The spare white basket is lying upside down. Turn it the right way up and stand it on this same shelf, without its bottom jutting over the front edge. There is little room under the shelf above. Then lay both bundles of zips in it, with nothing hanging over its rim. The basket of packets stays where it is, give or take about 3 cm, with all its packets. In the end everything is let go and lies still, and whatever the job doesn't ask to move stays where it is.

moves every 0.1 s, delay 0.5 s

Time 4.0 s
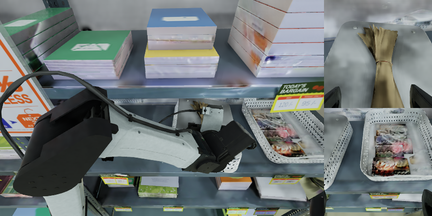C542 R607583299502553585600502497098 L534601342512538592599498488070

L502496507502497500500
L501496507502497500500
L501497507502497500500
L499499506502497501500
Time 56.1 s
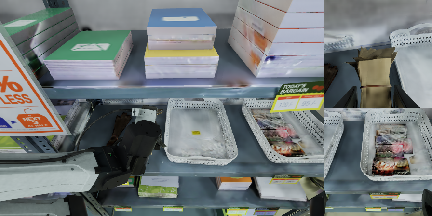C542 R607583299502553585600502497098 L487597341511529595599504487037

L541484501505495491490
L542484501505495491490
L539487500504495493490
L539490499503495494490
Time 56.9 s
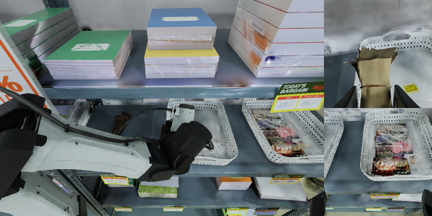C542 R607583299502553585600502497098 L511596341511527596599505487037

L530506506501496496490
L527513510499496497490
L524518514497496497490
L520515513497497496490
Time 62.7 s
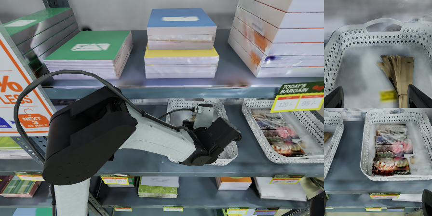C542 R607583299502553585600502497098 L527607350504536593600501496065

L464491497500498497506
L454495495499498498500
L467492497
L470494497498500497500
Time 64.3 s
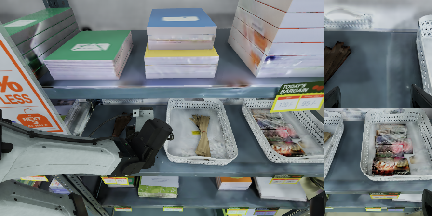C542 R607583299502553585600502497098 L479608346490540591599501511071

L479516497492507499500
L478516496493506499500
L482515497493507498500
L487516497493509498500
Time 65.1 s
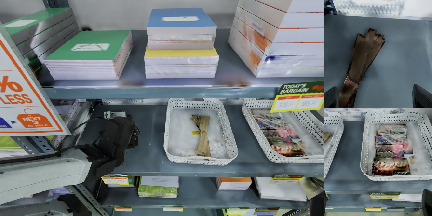C542 R607583299502553585600502497098 L459613346486548587599500516075

L503502499499508497500
L500503499499507497500
L500503499499506497500
L501503499499506497500
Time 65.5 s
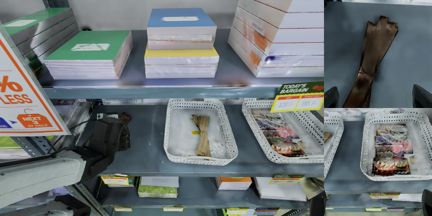C542 R607583299502553585600502497098 L451619346487556582599501515075

L501503500500506497500
L501504499499506497500
L503503499500506498500
L506501499500507498500
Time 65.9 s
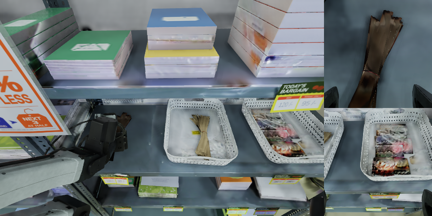C542 R607583299502553585600502497098 L448621346488558580599502514075

L507501499501506498500
L507500499501506498500
L506500499501505498500
L506500500501505498500
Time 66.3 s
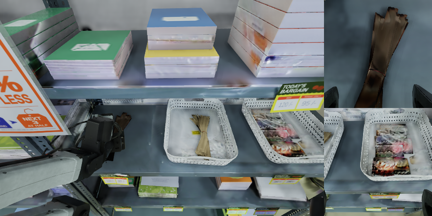C542 R607583299502553585600502497098 L446622346488560579599501514075

L505499500501504498500
L504497501502503498500
L503497501
L502497501
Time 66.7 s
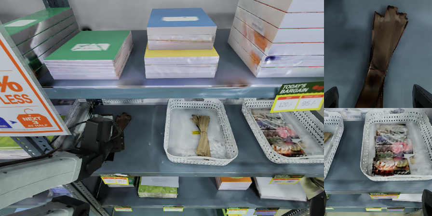C542 R607583299502553585600502497098 L446622346489560579599501512075

L500497501
hold
hold
hold
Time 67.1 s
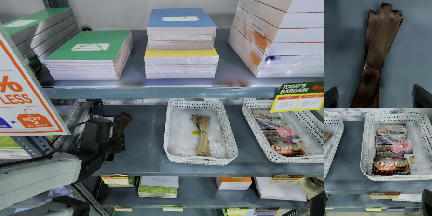C542 R607583299502553585600502497098 L447623346493560579600500509075

hold
hold
L498505506500501500500
L496510512
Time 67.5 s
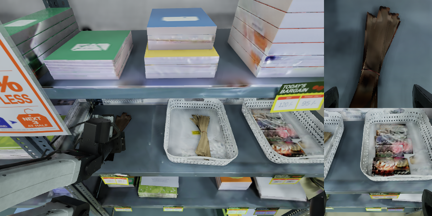C542 R607583299502553585600502497098 L448622346494559580600499508075

L496516518500503500500
L498517520501505500500
L501511521503507500500
L503507521504508499500
L505502516504507499500
L505501514504507499500
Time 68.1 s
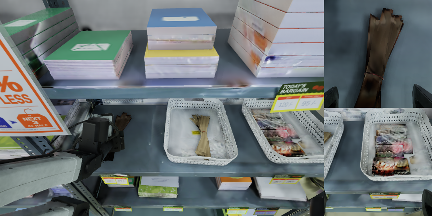C542 R607583299502553585600502497098 L446624348493560580600499509075

L506501514504507499500
L504503511502506499500
L504504510501506500500
L505503510501506500500
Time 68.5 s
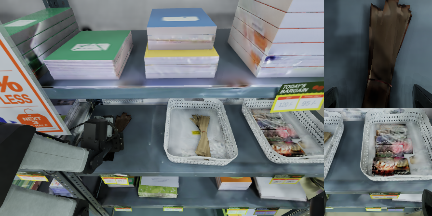C542 R607583299502553585600502497098 L444630352496561579600499505075

L505504510501506500500
L504505511501506499500
L504504512502506499500
L504503513502506499500
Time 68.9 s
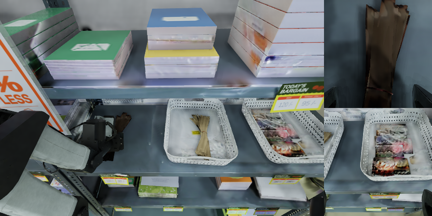C542 R607583299502553585600502497098 L444632354500560580600499501075

L505501511501505500493
L504501509500504500493
L503501506500502500495
L503502506
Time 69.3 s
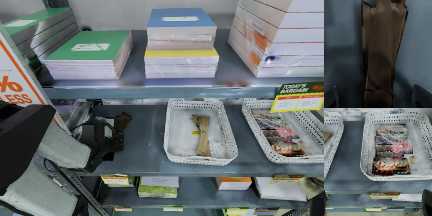C542 R607583299502553585600502497098 L444634355503561580600499497075

L503502506
L503501506
L502501504499501499495
L502502502499501500495
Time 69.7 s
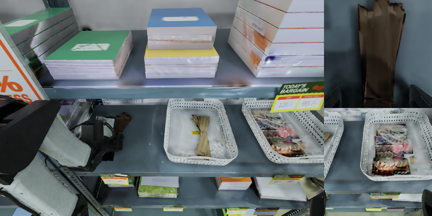C542 R607583299502553585600502497098 L445634357506559580600499493069

L502502500
L501503499
L501501499
hold
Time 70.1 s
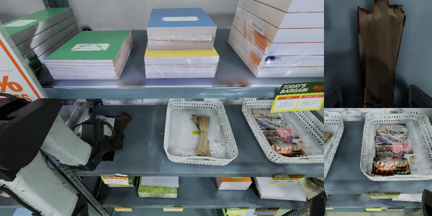C542 R607583299502553585600502497098 L445634358506559581600499493067

L501502499499500500460
L500501499499500500460
L500502499499500500476
L499501499499500500486
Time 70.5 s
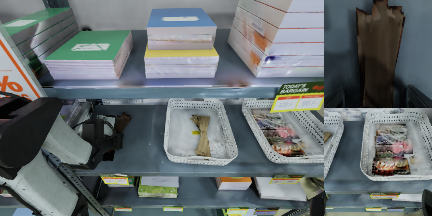C542 R607583299502553585600502497098 L445635358507559581600498493063

L500501499499500500486
L500501498499500500486
L501501498
L500501498
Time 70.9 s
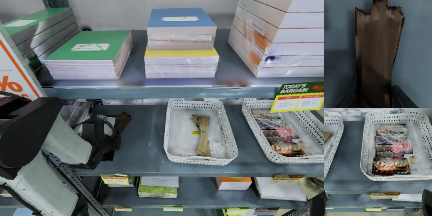C542 R607583299502553585600502497098 L445635358507559581600498492035

L500501498
L499501498
L500501498
L500501498
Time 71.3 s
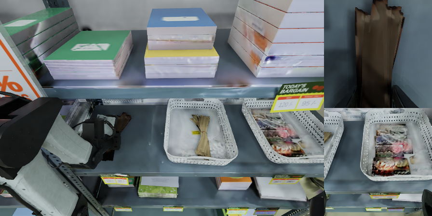C542 R607583299502553585600502497098 L445635359507559580600498492035

L500501498
L499501498
L500501499
L500501499
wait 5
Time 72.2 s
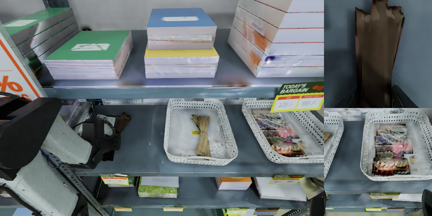C542 R607583299502553585600502497098 L445635358507559580600498492035

L504494499504500499490
L507487500508500499490
L509480499512500498490
L511472501516499498490
L511462502518497498490
L512452503520495498490
L513442499521492498490
L513442493518490497490
L511449486514488497490
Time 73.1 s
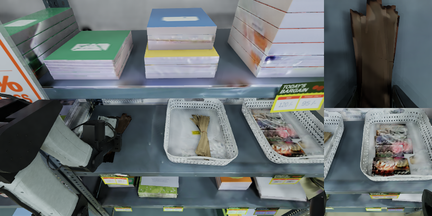C542 R607583299502553585600502497098 L447635357509559580600498490035

L507457482510486498490
L507465480507485499490
L508467482506485499490
L515464487507487498490
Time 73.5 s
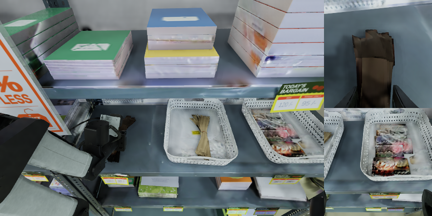C542 R607583299502553585600502497098 L455623354512546588599499487035

L522459491509488497490
L527462495509490496490
L528465497509491495490
L522472501508491495490
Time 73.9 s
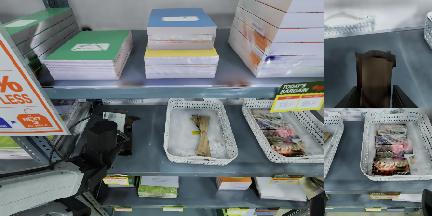C542 R607583299502553585600502497098 L464610347511536593599500488035

L524475502508492495490
L528473502508493494490
L529473503508494493490
L532474504508494492490
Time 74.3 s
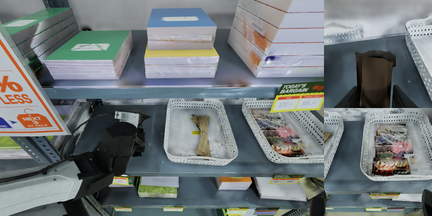C542 R607583299502553585600502497098 L476602342511533594599502488035

L534478506508493492490
L533480506507494492490
L536480507507493491490
L538480509507493489490
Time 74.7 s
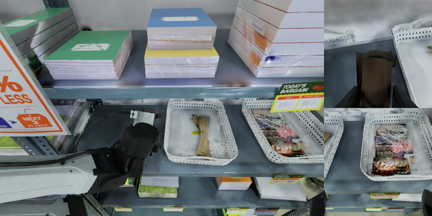C542 R607583299502553585600502497098 L486599340511531594599505486035

L537482509507493490490
L534491512505493490490
L533497516503493490490
L527497516503493490490
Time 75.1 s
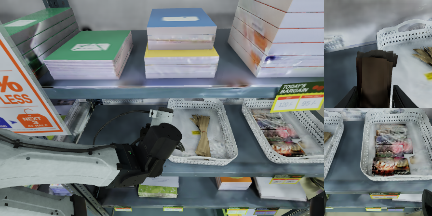C542 R607583299502553585600502497098 L498598340512530595599508485035

L524504519501494491490
L521511522499494492490
L517510520499495493490
L513517524497496493490
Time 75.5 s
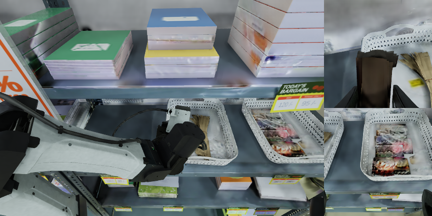C542 R607583299502553585600502497098 L510598342511530595599507486035

L509522527495496494490
L510521527495496494490
L510527525493497495490
L509531523491497495490
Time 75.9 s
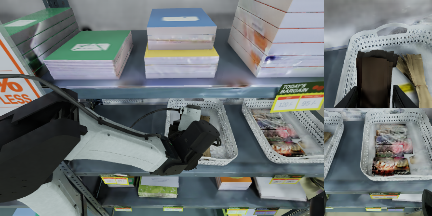C542 R607583299502553585600502497098 L517602345510531594599505487035

L508527520492497495490
L505529516492497496490
L503527510492497496490
L504525508492497496490
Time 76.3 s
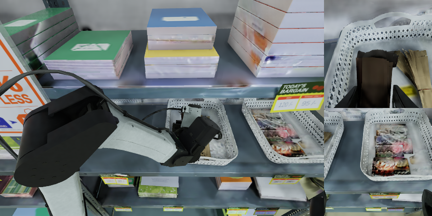C542 R607583299502553585600502497098 L520610353508539592599504489035

L503522508493497496490
L503518507495497496490
L502516507496497497490
L502513507497497497490
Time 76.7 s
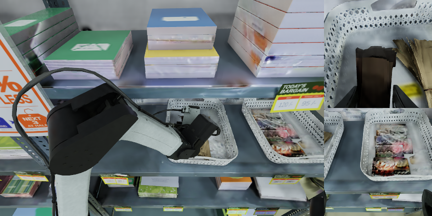C542 R607583299502553585600502497098 L521618357508547588599503489035

L503511508498496497490
L502510508499496497490
L502511508499496497490
L501511508499496497490
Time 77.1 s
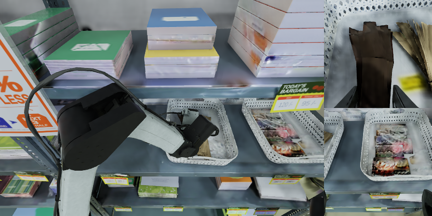C542 R607583299502553585600502497098 L521626357508556583599502489035

L501507508500496497490
L502504509501496497490
L502501509502496497526
L502501509502496497526
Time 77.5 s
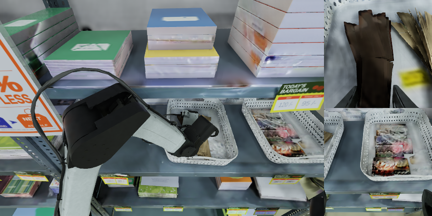C542 R607583299502553585600502497098 L522629357508559580599502488035

L501501509502496497518
L501502508502496497500
L500502507502496497500
L500500505502497498500
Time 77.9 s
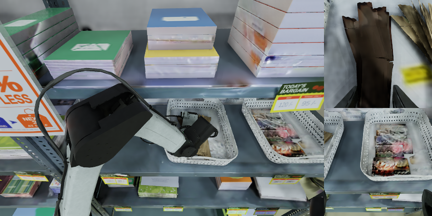C542 R607583299502553585600502497098 L521631357508561578599502488038

L501497505503498498500
L502494505503499498500
L501495504503499499500
L500497502
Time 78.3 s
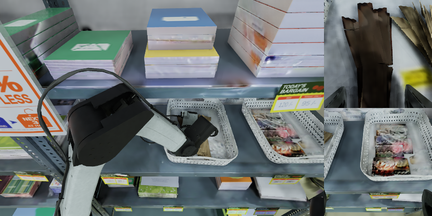C542 R607583299502553585600502497098 L522632358508561578599501489060

L500498501
hold
hold
hold
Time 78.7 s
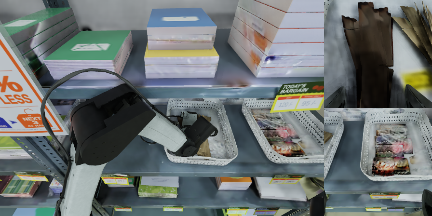C542 R607583299502553585600502497098 L522632359507561579600499491060

hold
L500492500504500500500
L500482500508500500500
L500472499512501499500
